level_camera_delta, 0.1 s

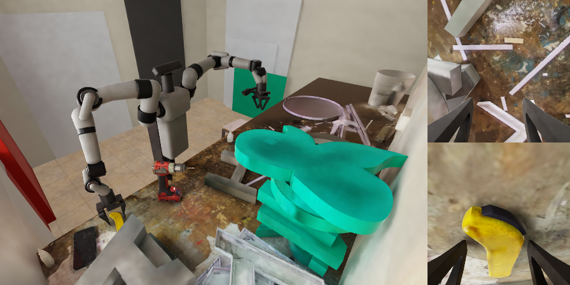R -425 790 563, 22 93 -29, 84 -2 55, 60. L 267 507 1100, 3 97 -25, -28 25 93, 49. Camera 804, 0 56 83, 100 0 0

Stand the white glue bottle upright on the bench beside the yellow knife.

R500500500500500500505 L500500500500500500501
